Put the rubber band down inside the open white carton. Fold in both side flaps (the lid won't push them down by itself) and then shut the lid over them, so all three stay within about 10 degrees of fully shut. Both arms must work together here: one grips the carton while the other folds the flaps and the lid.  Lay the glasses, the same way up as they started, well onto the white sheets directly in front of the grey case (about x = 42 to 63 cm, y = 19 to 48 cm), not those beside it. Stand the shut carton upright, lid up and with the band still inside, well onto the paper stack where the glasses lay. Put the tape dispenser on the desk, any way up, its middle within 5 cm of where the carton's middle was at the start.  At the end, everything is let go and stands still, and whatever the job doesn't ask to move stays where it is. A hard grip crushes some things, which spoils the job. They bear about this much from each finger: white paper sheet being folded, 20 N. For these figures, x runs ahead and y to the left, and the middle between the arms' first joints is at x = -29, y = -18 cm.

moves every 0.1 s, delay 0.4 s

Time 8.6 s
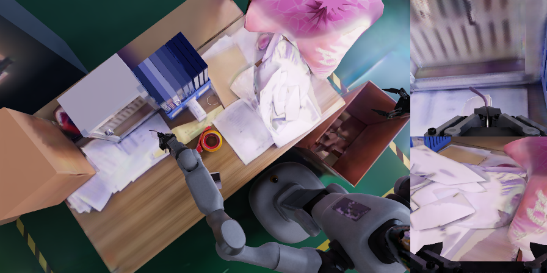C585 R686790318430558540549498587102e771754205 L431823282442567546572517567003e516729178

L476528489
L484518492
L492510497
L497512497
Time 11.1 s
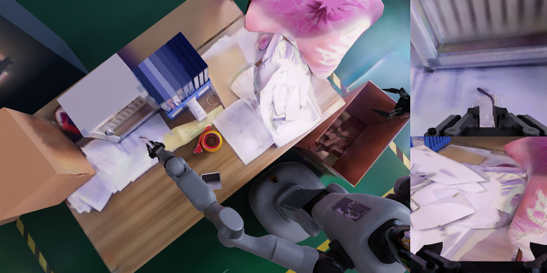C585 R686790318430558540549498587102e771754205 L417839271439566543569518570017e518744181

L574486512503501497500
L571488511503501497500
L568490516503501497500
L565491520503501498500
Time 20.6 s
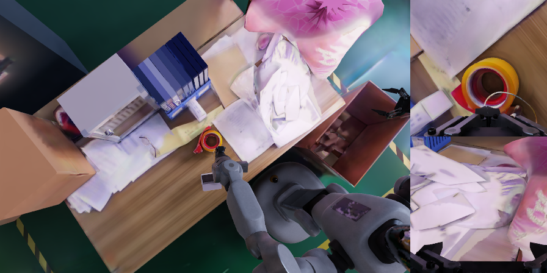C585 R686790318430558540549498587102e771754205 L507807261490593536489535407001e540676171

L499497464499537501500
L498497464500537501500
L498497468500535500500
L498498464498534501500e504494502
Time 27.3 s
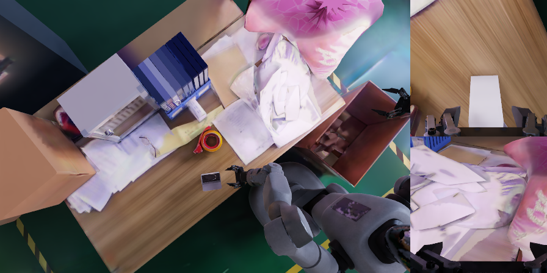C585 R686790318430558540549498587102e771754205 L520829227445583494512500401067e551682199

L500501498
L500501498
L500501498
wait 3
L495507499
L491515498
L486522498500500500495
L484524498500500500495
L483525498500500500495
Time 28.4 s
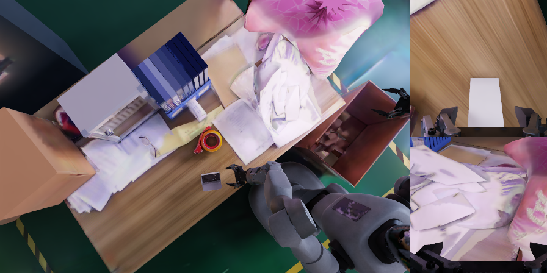C585 R686790318430558540549498587102e771754205 L519831227444583492514501401071e553684204

L483524499
L485520499
L487517500
L493509501500500500495
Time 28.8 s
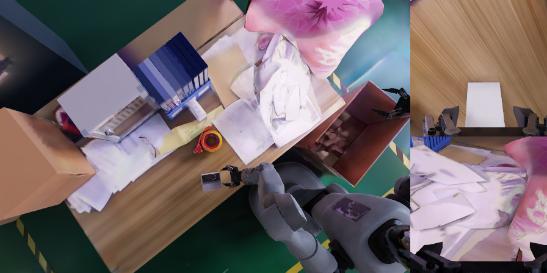C585 R686790318430558540549498587102e771754205 L514840226444583492514500401067e549691207

L497503501500500500495
L499500501500500500490
L500500501500500500490
L500500501500500500490
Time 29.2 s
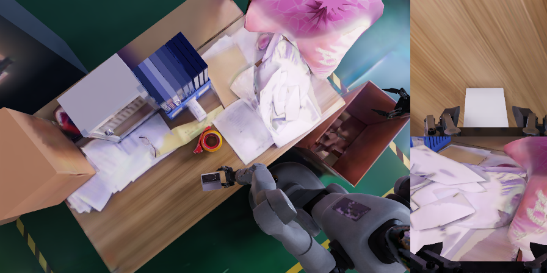C585 R686790318430558540549498587102e771754205 L509847225444583492514500401065e546697209

L500500501500500500490
L500500501500500500490
L501500500500500500492
L501500500500500500494
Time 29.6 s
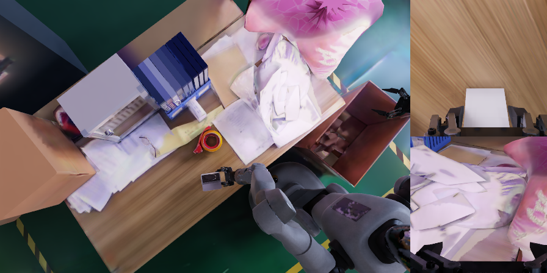C585 R686790318430558540549498587102e771754205 L509848226444583492514500401054e546698209

L501500500500500500495
L500500500500500500495
L500500500500500500505
hold
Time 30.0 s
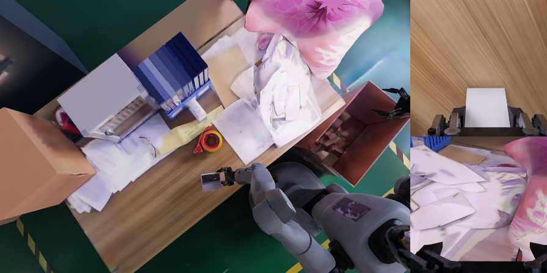C585 R686790318430558540549498587102e771754205 L508848226444582492514500401048e546698209

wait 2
R493501498 L501493501
R486501496 L502485503
R466503490499498499500e504485511 L504466507
R452505487499497499500e506479519 L505451509
R440508481498496498500 L508453516501509500500
R436508480497496498500 L512462520501518500500e514467478
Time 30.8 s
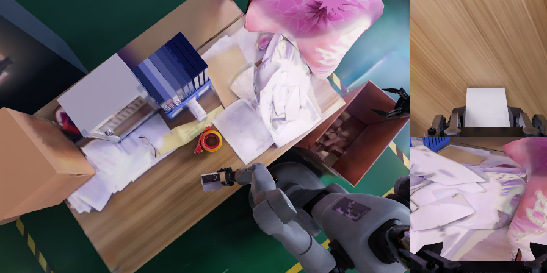C585 R685790318430558541549498587102e771753205 L509846225444582491515500401048e547696208

R431506478498495498500e503489550 L518480522500528500500e506479482
R431506479499496498500e500482560 L522493526500535499500
R433509477497495497500 L525501524499538499500
R433510476496494496500 L521499523499538500500e494494487
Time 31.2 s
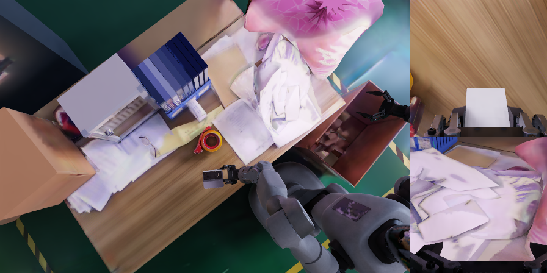C585 R666792314430560539548499588102e772749214 L511830231443582497505500400048e553683203

R434508479496494495500 L520499523499538500500e486497482
R434508478496494495500e461480593 L519499524500537500500
R435508480495494494500 L519499524500537500500
R434508481494493494500 L518498524500537501500e487500485
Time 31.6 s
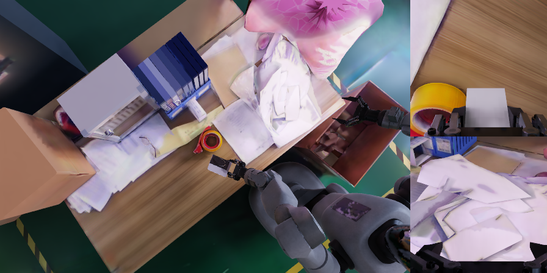C585 R640794308431563535545500589102e770745239 L520826244450582526454500411048e557677199

R434507484494493493500 L515497526500537501500e477504479
R434507486493494493500 L514497528501536500500
R433506487492494492500 L514500529501535500500
R434506488492494492500e412466539 L512503527500533501500e483514499
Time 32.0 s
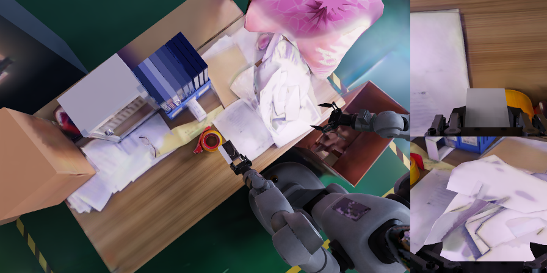C585 R614798300434571524539504592102e754738274 L531826255472583549413500451048e554676195

R434507489492494491500e410461527 L509513525500524501500e476522501
R435508491492495491500 L507520525501516500500
R440508492492495491500 L511532520500509500500
R445508491492495492500e418458492 L508537518e482537516
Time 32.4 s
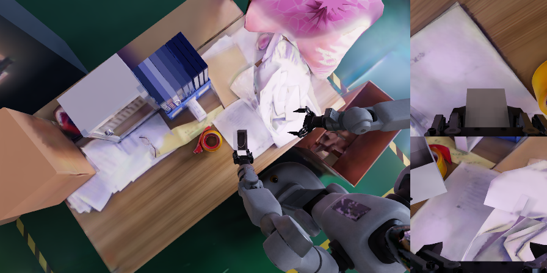C585 R588801292441580509531512594102e722731299 L540827265502583556400501503048e548679193

R461505497496497494500e439458487 L507531512e480532506
R475502505499499496500 L503521508
R489501504 L500508506
R497501503 L499503502
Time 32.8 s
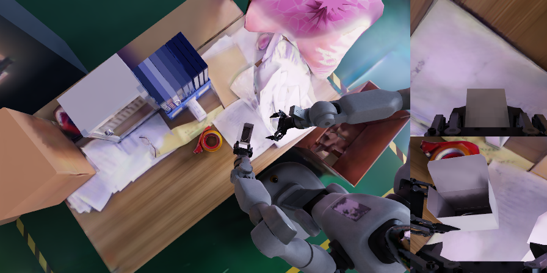C585 R563805284451587492524522594102e689719305 L544837274513583555403500524048e542689197

L499499502
L499499502
hold
hold
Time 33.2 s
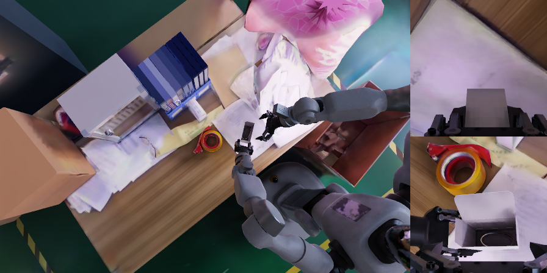C585 R554806284455589489524524594102e673709302 L546844276514583555403500524048e537697199

hold
hold
R495505501
R490511502
R484520502e475496493
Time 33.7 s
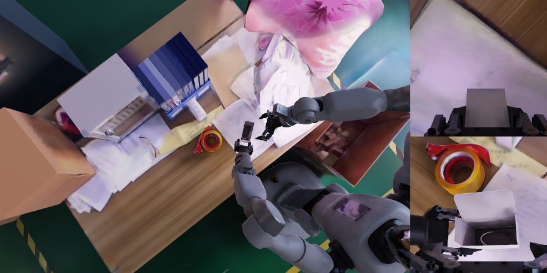C585 R554806285455589488524524594102e672709301 L546844277513583555403500524048e537697199

R480525503e469495491
R486526504
R493526503
R496518492501500500500e486497495
R495508484e485489491
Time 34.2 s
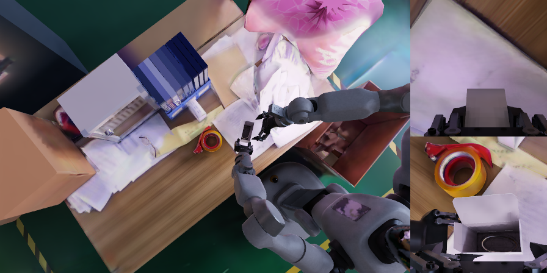C585 R550811284456589487523525594102e667709300 L546844277513583555403500524048e537697199

R496503489508500499500
R499507499513500498500
R500507499512499497492
R500506501511500498492
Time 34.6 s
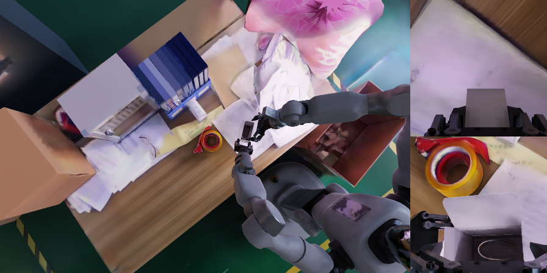C585 R547819283456589489524524594102e659709298 L546844277513583555403500524048e537697199

R499502501508500499478
R500501499504499499482
R499499502502500500472
R500500503502500500481
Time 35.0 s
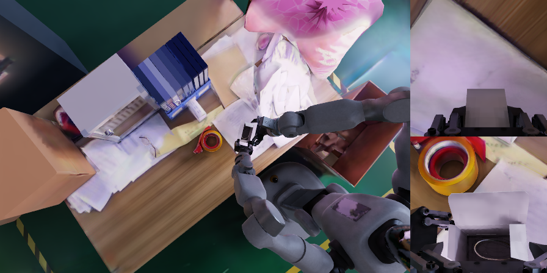C585 R547822283459591503524508597098e653705294 L546844277513583555403500524048e537697199

R500500503502500500473
R500499502502500500482
R500499502502500500479e502505503
R499500501502500500488e502506504
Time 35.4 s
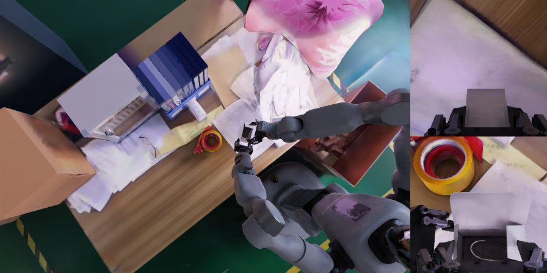C585 R547822283460592507524503597070e651703292 L546844277513583555403500524048e537697199

R500504499500500500493
R500505499
R500506499
R499507500
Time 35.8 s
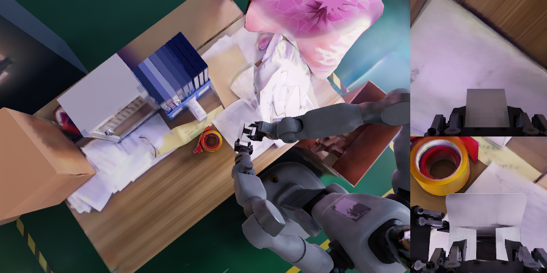C585 R547822284461591510524500597043e651704293 L546844277513583555403500524048e537697199

R499505501
R499502501
hold
hold
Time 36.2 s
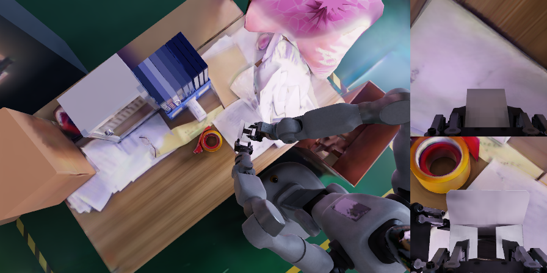C585 R547824283461592510524500597039e651705293 L546844277513583555403500524048e537697199

hold
hold
hold
hold
hold
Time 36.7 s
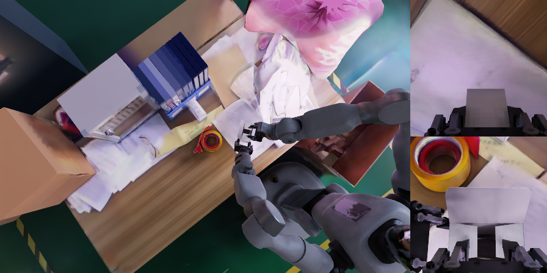C585 R547825283461592510524500597039e651706293 L546844277513583555403500524048e537697199

hold
R499493500
R498485500
R495468501
R493457501
R480462506
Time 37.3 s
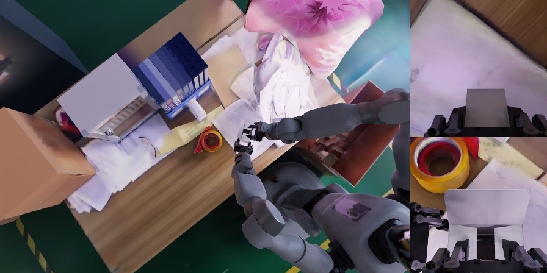C585 R547824284461591510524500597039e651706293 L546844277513583555403500524048e537697199

R471473508
R461488509
R455496510
R469513508
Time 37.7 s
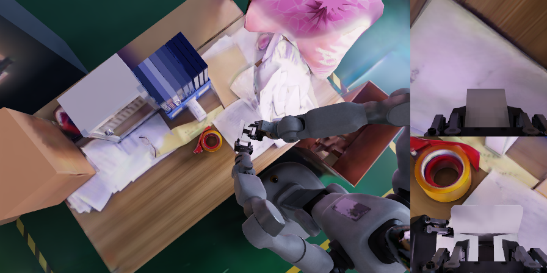C585 R544813284461592510524500597039e651701291 L546844277513583555403500524048e537697199

R484524505
R504522500
R514511496
R522498495
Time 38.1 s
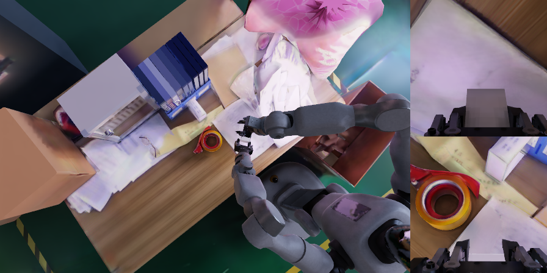C585 R530809287461591510524500597039e643703288 L546844277513583555403500524048e537697199

R527492493
R530495492
R530501491
R527510492
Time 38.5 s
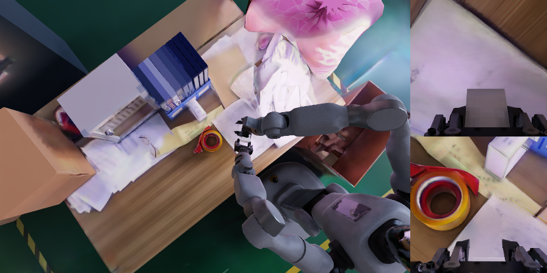C585 R531815287461591510524500597039e642706289 L546844277513583555403500524048e537697199

R523515493
R516519495
R511522496
R506518498
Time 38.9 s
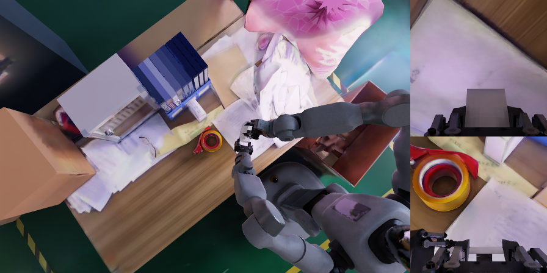C585 R542815285460591510524500597039e650702291 L546844277513583555403500524048e537697199

R504513500
R501506500
R500502500e501505503
Re502504503
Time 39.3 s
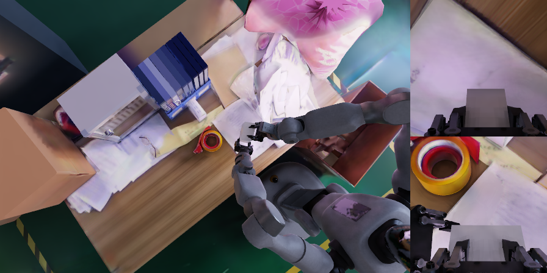C585 R548822283461591510524500597039e652704293 L546844277513583555403500524048e537697199

hold
hold
hold
hold
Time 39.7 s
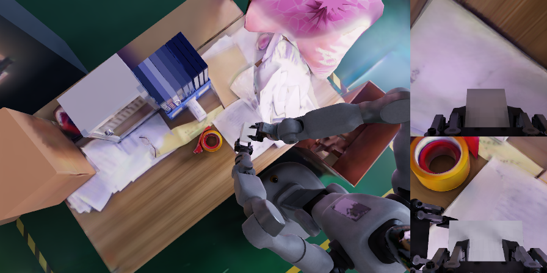C585 R548824283460591510524500597039e652706294 L546844277513583555403500524048e537697199

hold
hold
hold
R500493500 L500503500
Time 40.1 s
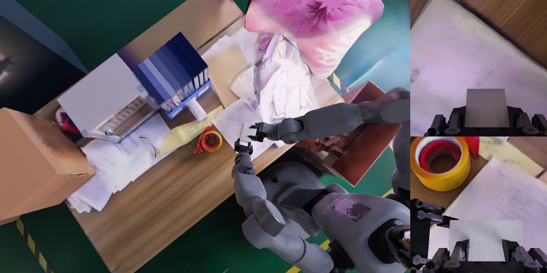C585 R548824283461591510524500597039e652707294 L546844277513583555403500524048e537697199

R501487500 L500506500
R503474506501500502500 L501508499
R507466511501500503500 L501508499e489510494
R517469530501500507500 L501505499e488509491
R526477544502500510500 L501502500
R531485549502502510500e554492508 L501500500500500500520
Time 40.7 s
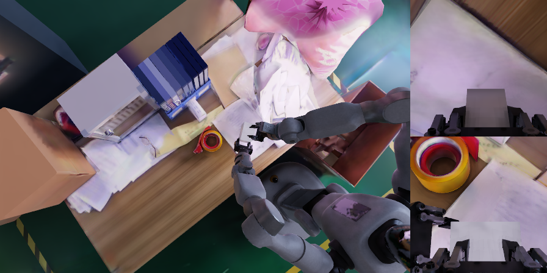C585 R548820284461591510524500597039e655705295 L546845277513582555403500524048e537698199

R527486541502501509500e546492503 L501501499500501500520
R519490529501500506500 L501501499500501500516
R513494518500501504500 L501501499500500500505e494504494
R504497507 Le494503494
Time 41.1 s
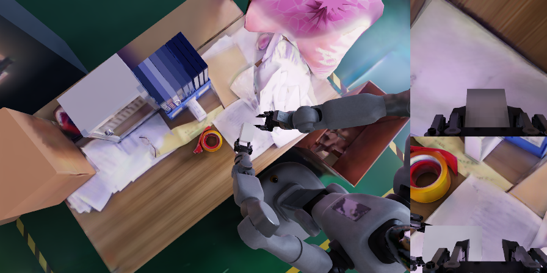C585 R555809297451587513524499597039e670701298 L546847277513582555403500524050e534701198

R501499501e501495498
Re498495497
hold
hold
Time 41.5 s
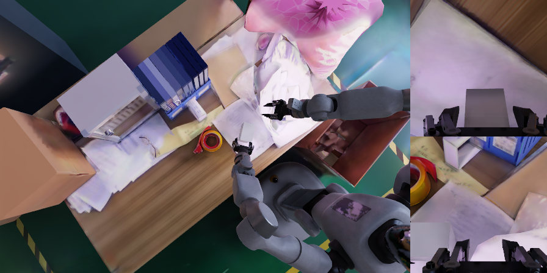C585 R562806308445583514525499597039e682699298 L545847277513582555403499524067e533701197

R498499499
hold
hold
hold
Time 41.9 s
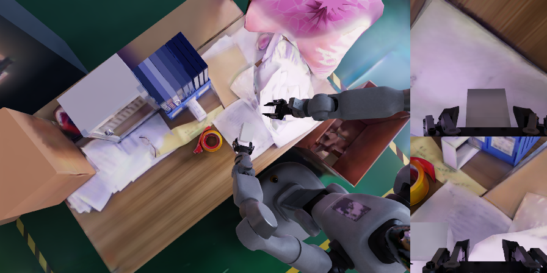C585 R563806308445582515525499597039e683698298 L546847277513582555403499524068e533701197

hold
L499493497
L498487494
L496472489
L495462484
L490459484500499500500
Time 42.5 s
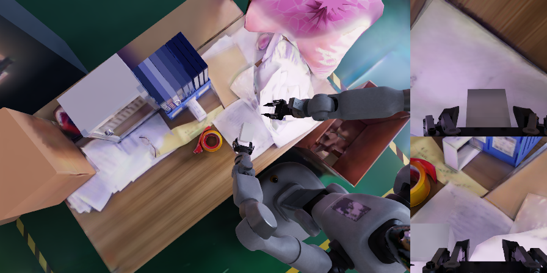C585 R562806308445582514525500597039e682698298 L546847276513582555403500524068e533700195

L485462485499498500500
L463474494497493500491
L443484504497489500491e496496483
L435489508497488501486e493503490
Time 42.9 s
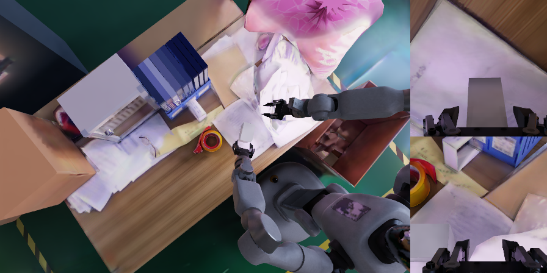C585 R562806308445582514525500597039e682698298 L544835272513582555403500524068e534692188

L438489509497489502491
L457492507498493501492
L471495504499495501500
L486498501
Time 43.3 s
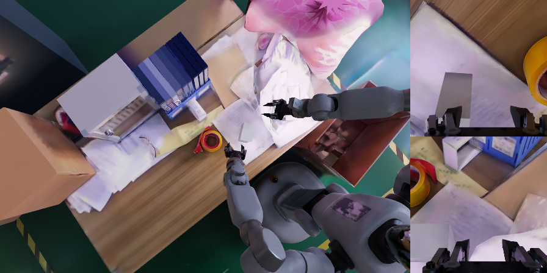C585 R562806308445582514525500597039e682698298 L529826270508585552401501514059e534686180

L494499500
L498500500
hold
hold
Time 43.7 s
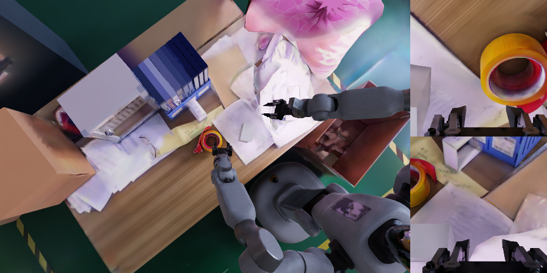C585 R562806308445582514525500597039e682698298 L514824272503586550400500505050e533687179

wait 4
L500509498
L500518497
L500529496
L498533498
L500531505
L500524512
